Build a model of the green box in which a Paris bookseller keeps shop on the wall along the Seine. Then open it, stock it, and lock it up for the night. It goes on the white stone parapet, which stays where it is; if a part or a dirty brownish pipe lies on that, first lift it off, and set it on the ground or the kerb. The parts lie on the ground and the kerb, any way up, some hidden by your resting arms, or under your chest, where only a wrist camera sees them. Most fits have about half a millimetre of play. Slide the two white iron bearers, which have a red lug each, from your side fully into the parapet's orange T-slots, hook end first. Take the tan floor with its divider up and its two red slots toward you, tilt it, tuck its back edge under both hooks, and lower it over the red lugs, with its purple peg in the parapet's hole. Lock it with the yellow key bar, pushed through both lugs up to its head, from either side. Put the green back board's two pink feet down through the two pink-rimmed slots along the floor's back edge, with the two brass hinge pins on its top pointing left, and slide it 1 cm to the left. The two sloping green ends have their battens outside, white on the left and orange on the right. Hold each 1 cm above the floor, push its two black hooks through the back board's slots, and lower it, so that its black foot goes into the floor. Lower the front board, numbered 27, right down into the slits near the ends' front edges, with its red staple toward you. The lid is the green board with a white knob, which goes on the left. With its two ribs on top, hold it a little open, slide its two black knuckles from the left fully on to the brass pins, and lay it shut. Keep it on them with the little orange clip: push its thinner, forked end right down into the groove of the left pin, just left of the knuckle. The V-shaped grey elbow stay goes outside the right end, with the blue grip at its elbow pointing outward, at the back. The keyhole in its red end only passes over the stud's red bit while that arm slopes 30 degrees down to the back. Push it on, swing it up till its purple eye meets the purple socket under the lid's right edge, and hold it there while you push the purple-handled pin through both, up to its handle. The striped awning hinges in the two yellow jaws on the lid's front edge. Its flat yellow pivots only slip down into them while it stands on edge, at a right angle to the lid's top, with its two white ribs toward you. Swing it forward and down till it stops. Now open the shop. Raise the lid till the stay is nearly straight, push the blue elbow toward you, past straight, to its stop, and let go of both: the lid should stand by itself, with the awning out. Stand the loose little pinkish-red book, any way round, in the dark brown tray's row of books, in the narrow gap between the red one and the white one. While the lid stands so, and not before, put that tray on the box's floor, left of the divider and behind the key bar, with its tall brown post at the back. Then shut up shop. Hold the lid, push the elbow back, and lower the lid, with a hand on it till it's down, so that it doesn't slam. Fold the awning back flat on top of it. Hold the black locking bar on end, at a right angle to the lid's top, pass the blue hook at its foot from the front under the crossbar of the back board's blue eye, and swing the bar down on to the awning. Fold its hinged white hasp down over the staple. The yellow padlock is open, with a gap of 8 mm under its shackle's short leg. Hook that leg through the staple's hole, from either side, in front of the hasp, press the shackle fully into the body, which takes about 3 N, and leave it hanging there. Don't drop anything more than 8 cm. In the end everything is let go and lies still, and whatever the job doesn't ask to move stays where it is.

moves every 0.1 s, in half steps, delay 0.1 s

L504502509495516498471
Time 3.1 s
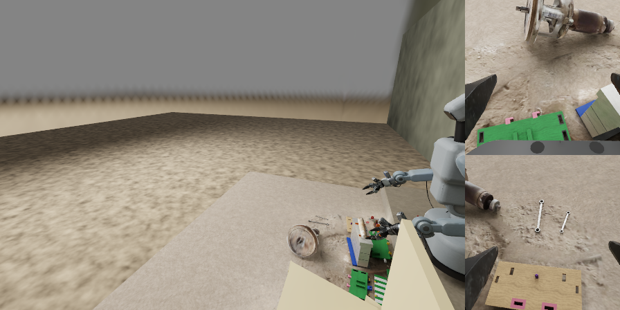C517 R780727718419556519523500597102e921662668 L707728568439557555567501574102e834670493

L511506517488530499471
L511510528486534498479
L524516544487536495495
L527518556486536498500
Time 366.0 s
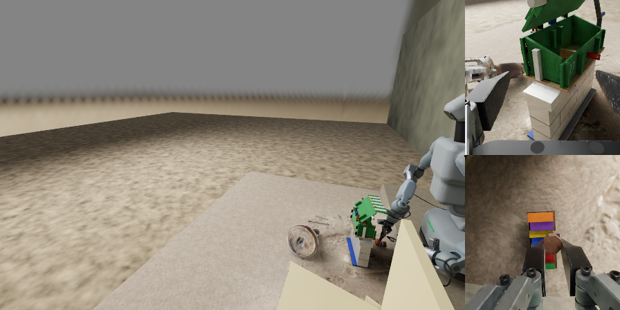C517 R790795650475597508526499596016e864671694 L743726564469515594595507530080e840666490

R498516501
R500516500
R501510502
R500504500
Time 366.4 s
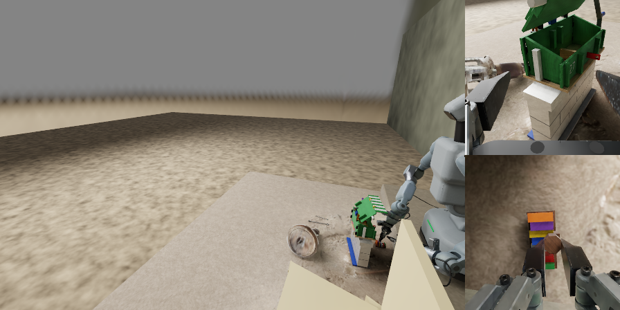C517 R790797650475597508526499596016e863672693 L743726564469515594595507530080e840666490

hold
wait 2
R499504503
R499508503
R500508500
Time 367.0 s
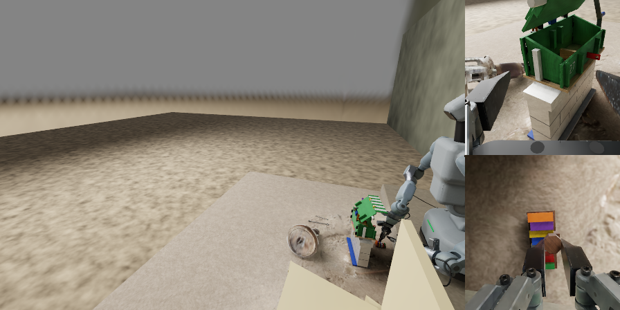C517 R789798650475597508527499596016e863672693 L743726564469515594595507530080e840666490

R500508500
R500500500
hold
R500498500
R501496502
R500498500
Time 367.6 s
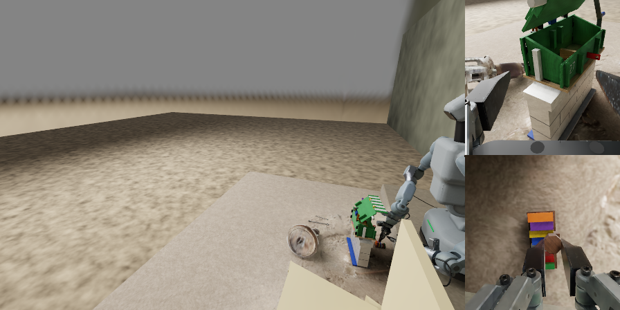C517 R789798650475597508527499596016e863672693 L743726564469515594595507530080e840666490

hold
hold
R501498502500500500516
R501498502500500500516
R500498500500500500514
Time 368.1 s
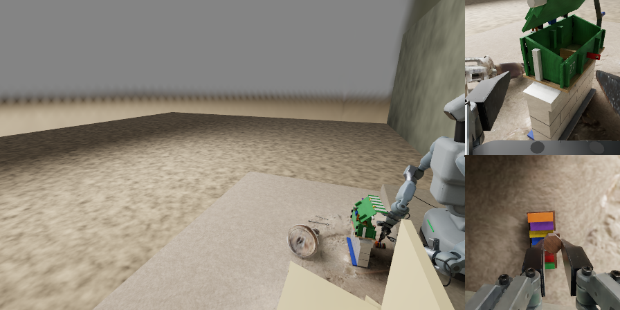C517 R789798650475597508526499596022e863672693 L743726564469515594595507530080e840666490

R500500500500500500505
hold
hold
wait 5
R506470499500500500514
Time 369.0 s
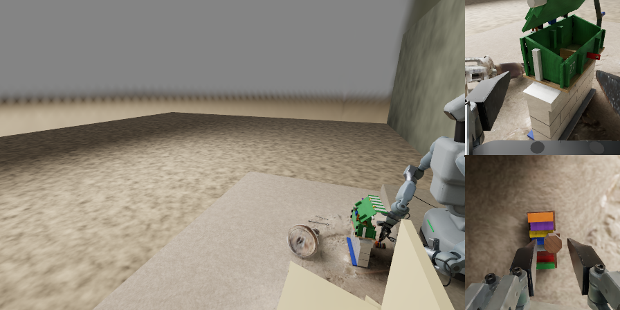C517 R789798650475597508526499596031e864672693 L743726564469515594595507530080e840666490

R513442496500500500514
R528428511500494500509
R540428527499490498500
R544454550500482496500
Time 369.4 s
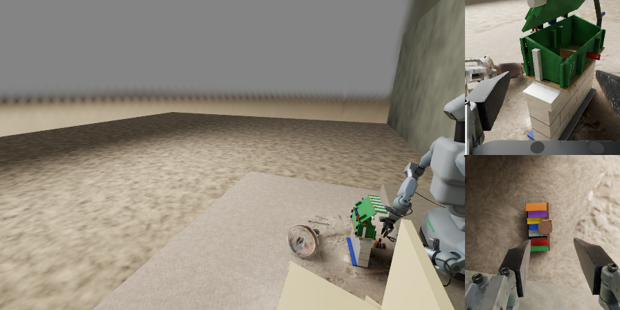C517 R795788652476597508524498597044e868667699 L743726564469515594595507530080e840666490

R538476550500474496500
R533488549503476496500
R532496551502478495500
R533500555502476495500
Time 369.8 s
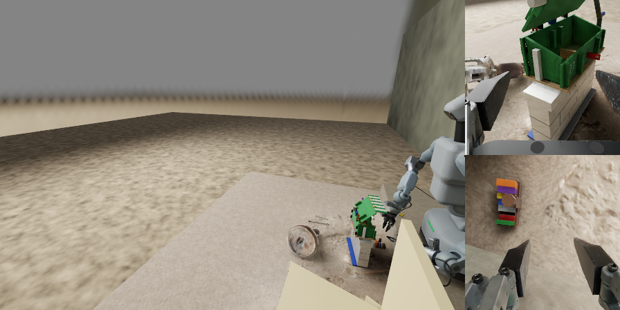C517 R803783662479598504508497600044e873656708 L743726564469515594595507530080e840666490

R538502568504478494500e498448537
R526504545503486496500e491462527
R521506548503486496500
R526508554500480496500
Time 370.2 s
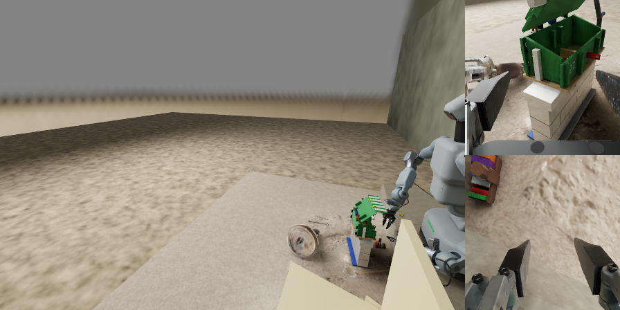C517 R809784672481598502493496600044e874648714 L743726564469515594595507530080e840666490

R535512576504480494500
R524508553505488496500
R520510550503488496500
R523512556501482497500e484472517
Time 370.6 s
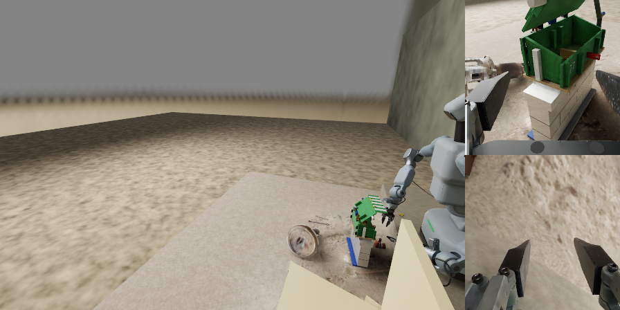C517 R815785682484599501481496598044e874642717 L743726564469515594595507530080e840666490

R530516579505480496500e482468518
R520510555505486496500
R514510556503488496500
R516514561502482495500
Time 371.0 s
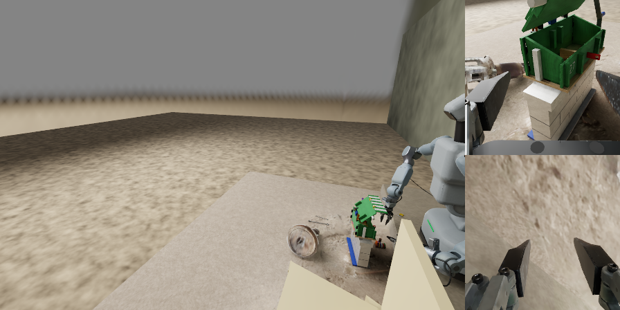C517 R819788692487599500469496595044e872638719 L743726564469515594595507530080e840666490

R521518583504480494500
R513512558503486496500
R507510559505486496500
R506512562502480495500
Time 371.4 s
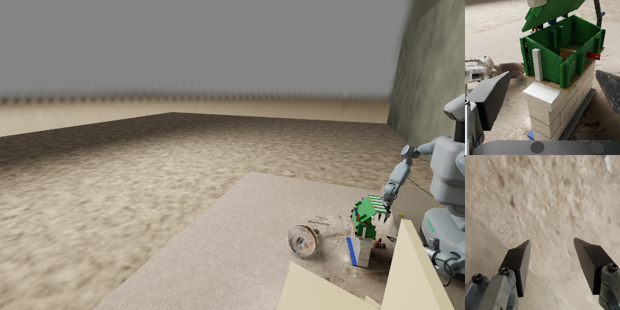C517 R823791704491600499456497590044e870636720 L743726564469515594595507530080e840666490

R504516581503480496500
R505510560504488498500
R497508557505486496500
R488510562502478495500
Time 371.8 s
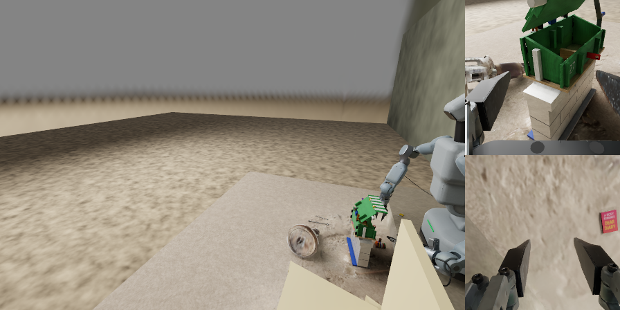C517 R824793716494600499445497584044e867636720 L743726564469515594595507530080e840666490

R481510576505478496500
R490506558505486496500
R486502540503490496500
R479500535501492497500
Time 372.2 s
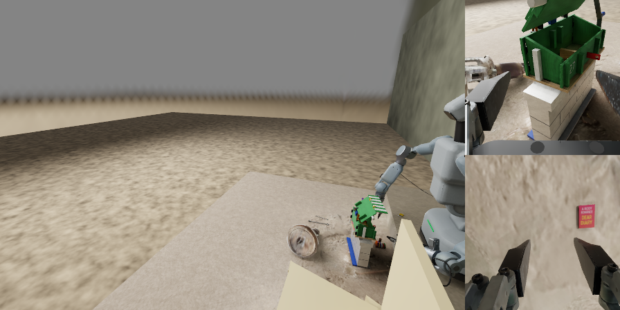C517 R822795726497600500434498576044e861637720 L743726564469515594595507530080e840666490

R477498536502494499500
R482498531502494499500
R486500522
R487498520500496500500
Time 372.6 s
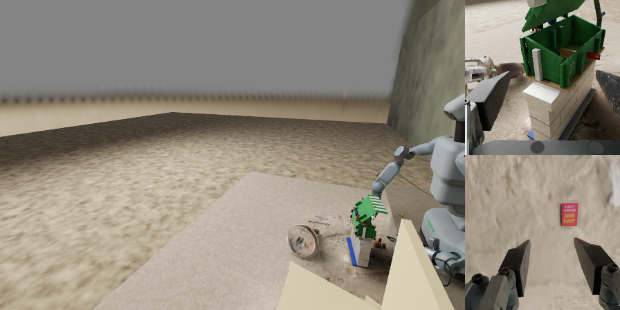C517 R819795731499600500431499572044e857638719 L743726564469515594595507530080e840666490

R488498517500496500500
R489498519502496499500
R487500515
R489500514502496499500
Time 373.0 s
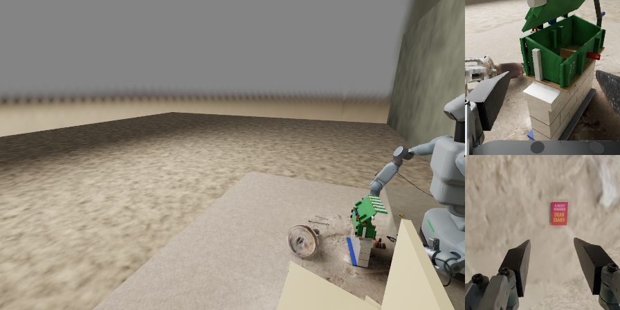C517 R817795734499600500429499570044e855639719 L743726564469515594595507530080e840666490

R494498510
R496498506
hold
hold
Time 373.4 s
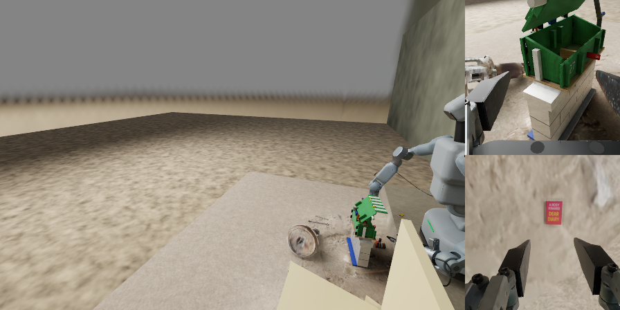C517 R816795736499600500428499569044e854640718 L743726564469515594595507530080e840666490

hold
hold
R495524503500504500489
R492544502500506500489
R498548501500506500492
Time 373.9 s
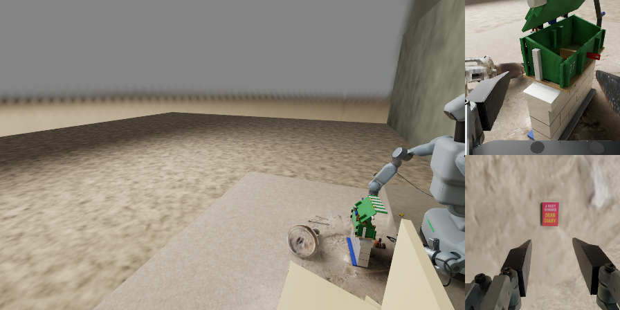C517 R815798736499600500429499570038e852642717 L743726564469515594595507530080e840666490

R503538505500506500500
R502530508500506500500
R500524504
R502514504
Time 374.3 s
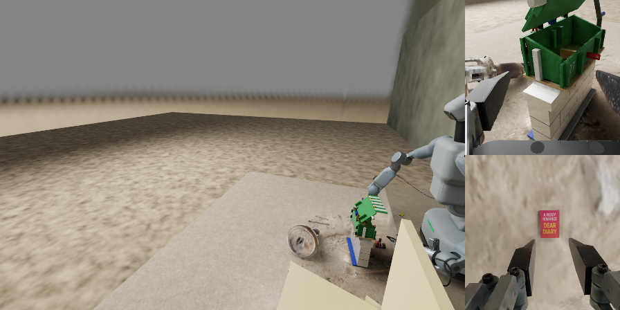C517 R814805736499600500431499573034e848649712 L743726564469515594595507530080e840666490

R504512503
R501514502
R501516497
R502516499
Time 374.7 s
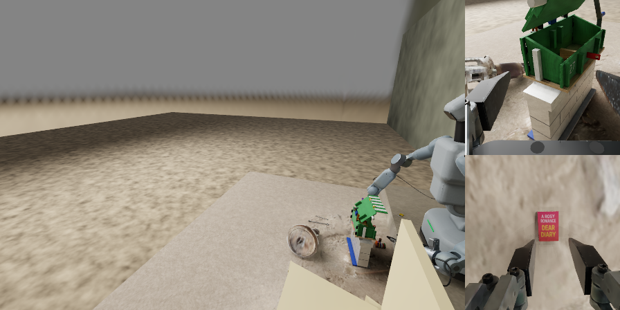C517 R814808736499600500431499573034e847653709 L743726564469515594595507530080e840666490

R503516501
R503512501
R503504501
hold
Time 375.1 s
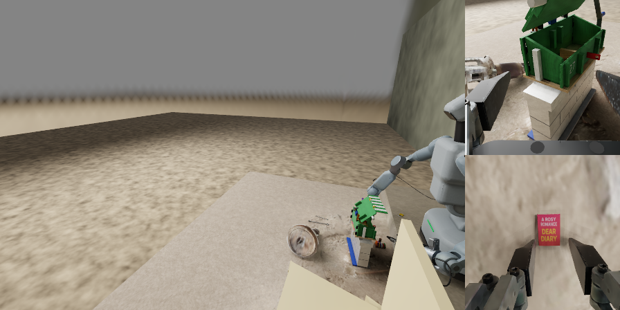C517 R814810737499600500431499573034e846655707 L743726564469515594595507530080e840666490

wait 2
R501504497500502500500
R501506497
R502508499
R502508499
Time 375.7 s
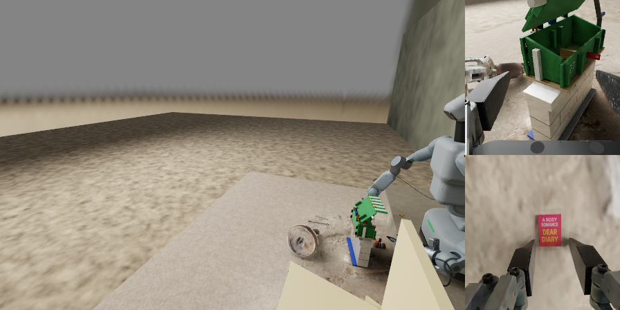C517 R814811736499600500432499573033e846656707 L743726564469515594595507530080e840666490

R500500500
hold
R500498500
hold
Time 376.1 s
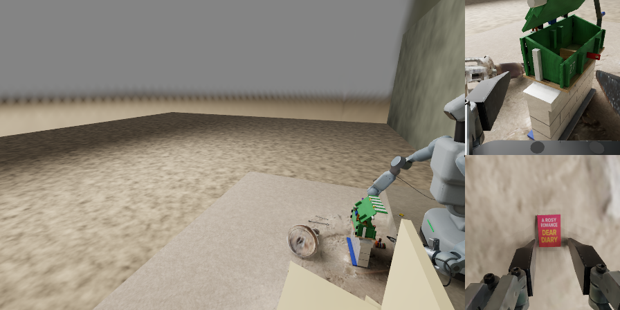C517 R814811736499600500432499574032e846656707 L743726564469515594595507530080e840666490

hold
hold
R500500500500500500467
R500500500500500500467
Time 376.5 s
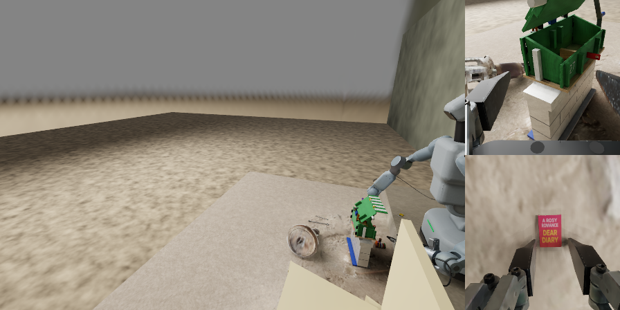C517 R814811736499600500432499573021e846656707 L743726564469515594595507530080e840666490

R500500500500500500479
R500500500500500500481
R500500500500500500481
R500500500500500500481
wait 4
R500478500 L514512524494506501460
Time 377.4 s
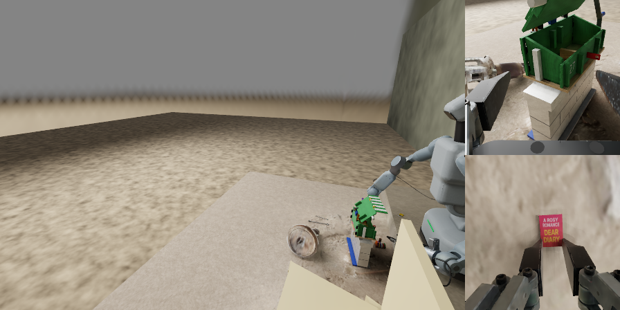C517 R814811736499600500432499573020e846655708 L743726564469515594595507530080e840666491

R500458500 L526524549487510502460
R496452500 L530520561487510502471
R490454474493498508490 L525528557488510503490
R487454455489498514490 L525538552487512504500e504520527
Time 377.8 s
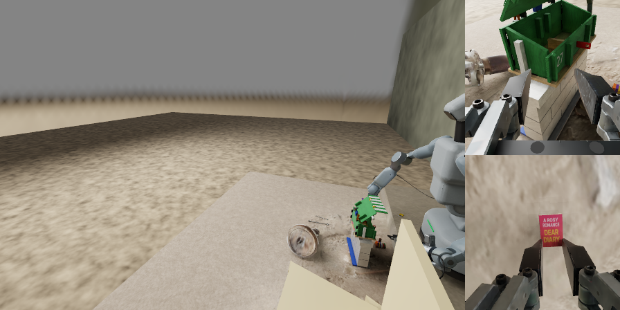C517 R814803737498600500432499574020e850648713 L748732572474523594597510524041e841667492

R489452450488498517490 L525544552486512503500e503522530
R488468461492498511490 L513524536492506502500
R480476459491498513490 L514526533491506504500
R473474449487498520490 L521542539484510508500
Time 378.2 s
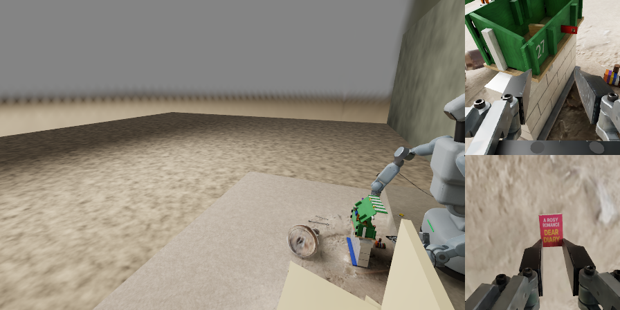C517 R813796729489599493432497573020e858640719 L752740580480532593598514516041e841671497

R476470443485500520490 L525546550484514508500
R485482460490500512490 L514526533492508506500
R478490455489498514490 L514526533491508509500
R467490445486498522490 L523544538484514512500
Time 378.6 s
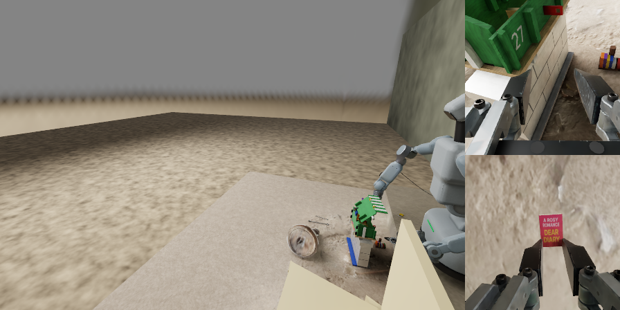C517 R808791720477596485431495573020e863637720 L756749587485541590598520507041e841673500

R472492442485500520490 L522538545486514511500e483508502
R474500442485500519490 L517534540486514513500e480504496
R468504438484500521490 L520538537486516516500
R471506441485498520490 L518532538489516514500
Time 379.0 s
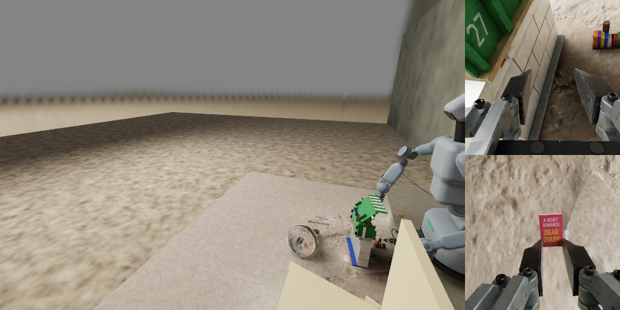C517 R801789708463589475432492573020e864639719 L760759594489550586595530495041e839674501

R475508443487498520490 L516528537489514514500
R475510439487500520490 L513528531488514517500e480504496
R477512434487500520490 L516526532490514516500e478502491
R488508461492500511490 L510514520494510510500
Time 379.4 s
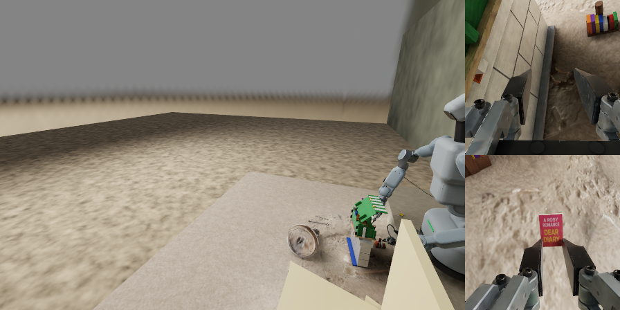C517 R795790695450580466432489573020e864645716 L763765600491557582590540482041e837676502

R492506461492500511490 L508510521495510509500
R485502447491500518490e512534479 L506518522492512515500
R490508425486498518490e513544472 L510520529493514517500
R494506452490500512490 L511512522496510511500e481500494
